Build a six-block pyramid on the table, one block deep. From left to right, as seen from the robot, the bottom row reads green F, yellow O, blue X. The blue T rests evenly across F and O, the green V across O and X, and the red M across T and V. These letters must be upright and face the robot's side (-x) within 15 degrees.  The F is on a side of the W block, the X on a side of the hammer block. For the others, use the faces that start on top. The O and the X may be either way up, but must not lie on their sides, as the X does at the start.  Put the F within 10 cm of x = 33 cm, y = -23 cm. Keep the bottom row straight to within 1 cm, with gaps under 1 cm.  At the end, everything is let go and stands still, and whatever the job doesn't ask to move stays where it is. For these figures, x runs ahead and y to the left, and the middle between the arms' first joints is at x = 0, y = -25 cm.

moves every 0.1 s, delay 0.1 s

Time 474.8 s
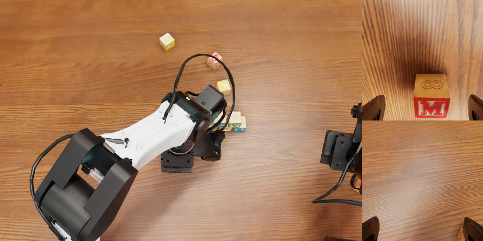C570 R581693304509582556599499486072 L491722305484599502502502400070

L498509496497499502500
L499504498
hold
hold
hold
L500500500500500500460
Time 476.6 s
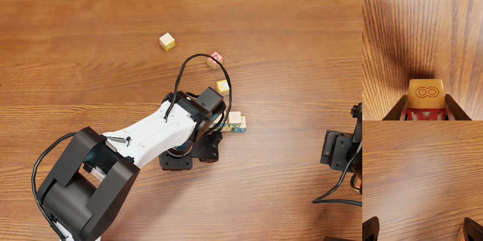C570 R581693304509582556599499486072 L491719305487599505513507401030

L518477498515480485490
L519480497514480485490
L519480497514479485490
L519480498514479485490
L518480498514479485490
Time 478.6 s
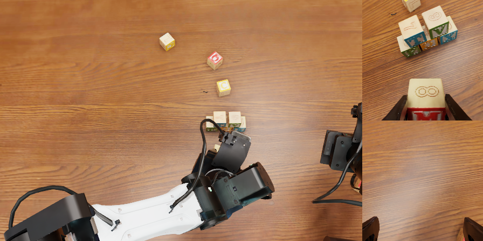C570 R581693304509582556599499486072 L517707300506570571595517476030

L514480507515481486490
L511480507512487489490
L512481506511489490490
L511483505511489491490
L514484503512489491490
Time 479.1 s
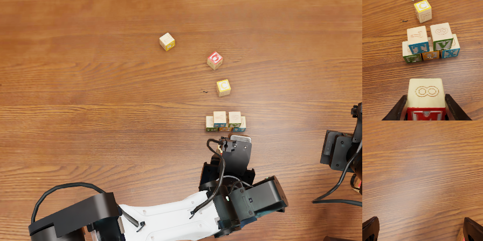C570 R581693304509582556599499486072 L521706301501562579599509492030

L514484502512489491490
L511484503510492492490
L508484504508494493490
L506485503506497495490
L506486503505498497490
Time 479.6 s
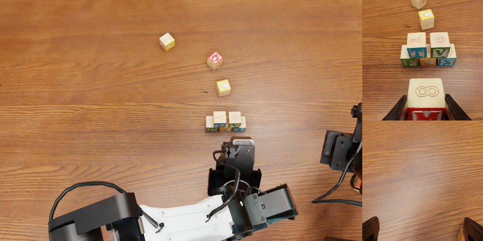C570 R581693304509582556599499486072 L522705301498557582600503501030

L506487502504499498490
L507488502504499498490
L506490501503500498490
L503494500
L501498500
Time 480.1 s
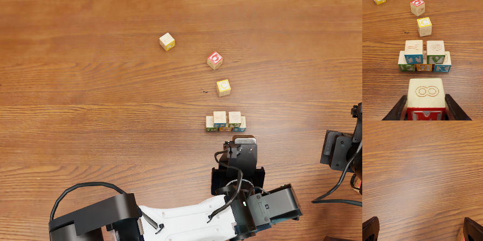C570 R581693304509582556599499486072 L523702302498554584600501502030

L501498500
hold
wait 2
L499495513506500500490
L497492526512499501490
L491492534515499504490
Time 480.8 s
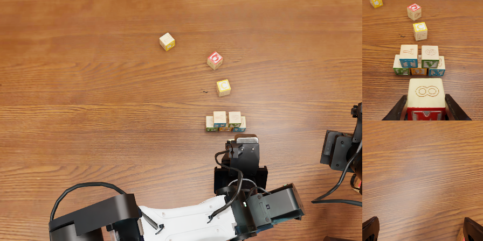C570 R581693304509582556599499486072 L528698306503546589600491501030

L480498537515498511490
L479504536515499515490
L480508535515500517490
L480520530512500519490
L481528524509500521490
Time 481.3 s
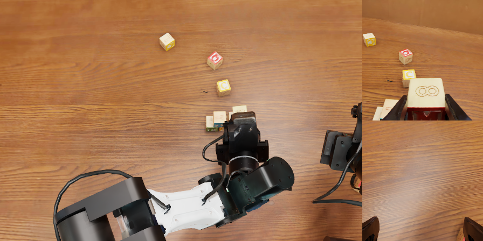C570 R581693304509582556599499486072 L526694322501521598599484502030

L484530515504500521490
L486530507500501518490
L489526502499501513490
L490524500498501509490
L491522500497501508490
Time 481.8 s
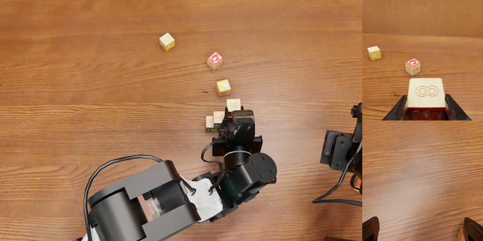C570 R581693304509582556599499486072 L525701324499517599600497502030

L491516500498500506490
L492512501498500504490
L492511501498500504490
L492510501498501504490
L492513501498501504490
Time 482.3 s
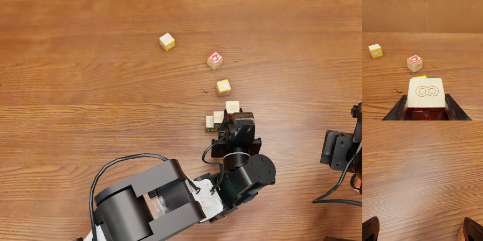C570 R581693304509582556599499486072 L524702325498517599600498502030

L492517500498501504490
L494517500498501503490
L495516500498501503490
L496515500
L496514500
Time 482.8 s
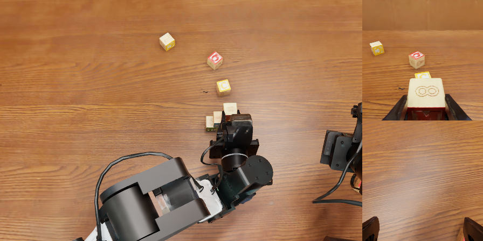C570 R581693304509582556599499486072 L524705325498517599600499502030

L496511500
L496508500
L496506500
L496507500
L496507500
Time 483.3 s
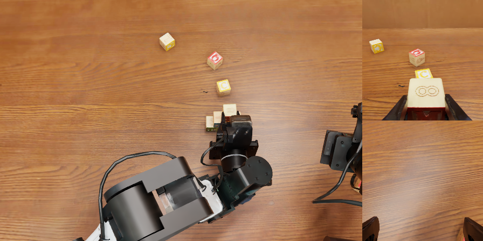C570 R581693304509582556599499486072 L523706325498517598600500502030

L497506500
L499504500
L500502500
hold
hold
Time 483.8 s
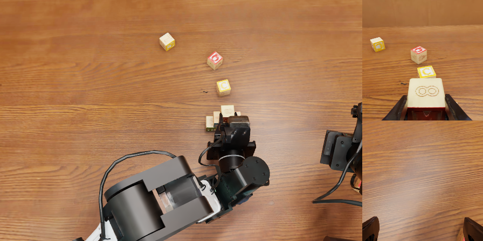C570 R581693304509582556599499486072 L522708325498518598600502502030

hold
hold
L500500500500500500540
L500500500500500500540
L500500500500500500526
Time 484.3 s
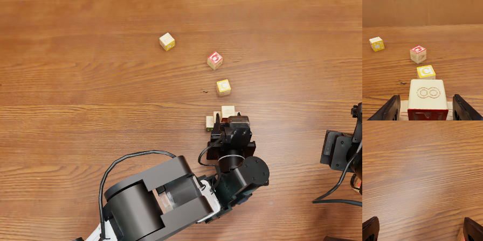C570 R581693304509582556599499486072 L522708325498519598600502501068

hold
hold
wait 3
L501495495
L503490490
L502482482500502499500
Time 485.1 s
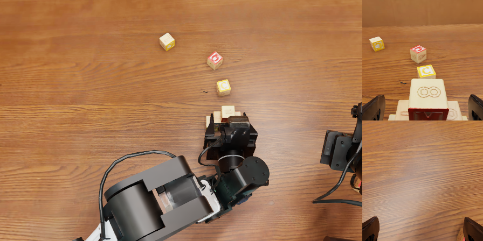C570 R581693304509582556599499486072 L522709324498520598600505501070

L502471477501503497500
L499469470500506494500
L496476466499508494500
L493489467497510494500
L495496471497511495500
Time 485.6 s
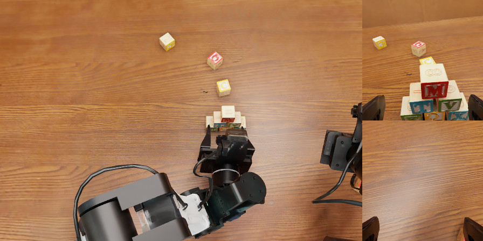C570 R581693304509582556599499486072 L518705312508524597599507491070

L497499477497510495500
L502496484498507494500
L504495487499506494500
L504494488499506494500
L503495488499505495500
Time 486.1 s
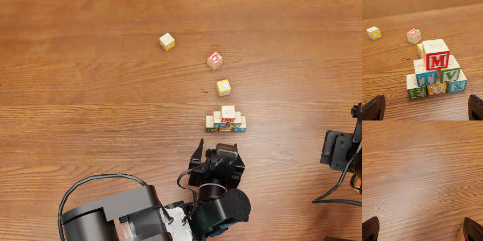C570 R581693304509582556599499486072 L516708306515528595598507482070

L504494490499505494500
L504493490499505494500
L504494490499505494500
L504494490500504494500
L505493492500504494500
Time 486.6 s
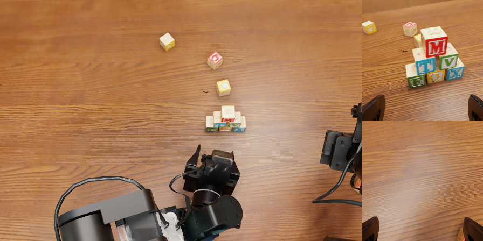C570 R581693304509582556599499486072 L515710304520530593597506478070

L505493494500503495500
L505492495500502496500
L506490496500501495500
L505490497501501495500
L505490497501501495500
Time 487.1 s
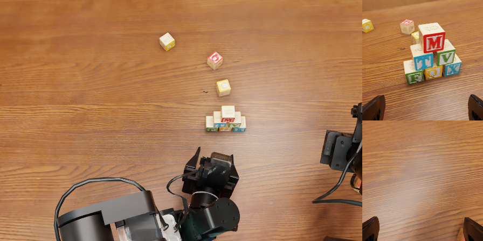C570 R581693304509582556599499486072 L515709303522530593597504476070

L504492498501501496500
L502495498
L501498499
hold
hold
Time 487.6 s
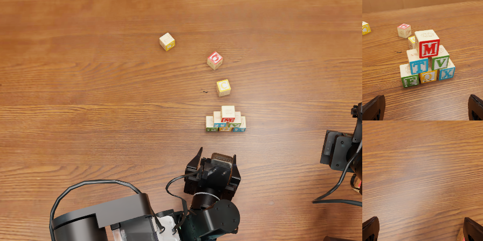C570 R581693304509582556599499486072 L516708302524528593597501475070

hold
hold
hold
hold
hold
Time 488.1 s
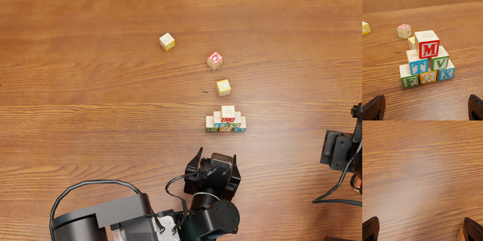C570 R581693304509582556599499486072 L516708302524528593597501475070

hold
hold
hold
hold
hold
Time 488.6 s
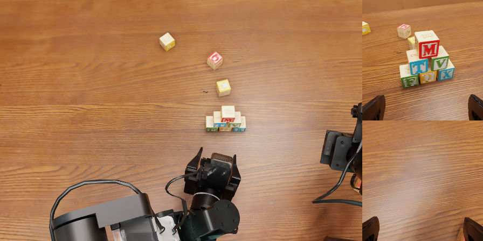C570 R581693304509582556599499486072 L516708302524528593597501475070

hold
hold
hold
hold
hold
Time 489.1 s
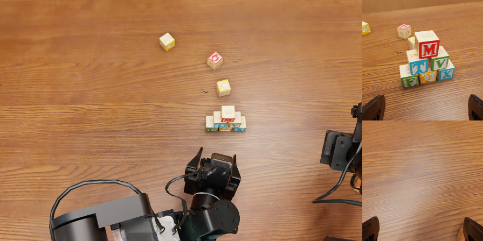C570 R581693304509582556599499486072 L516708302524528593597501475070

done
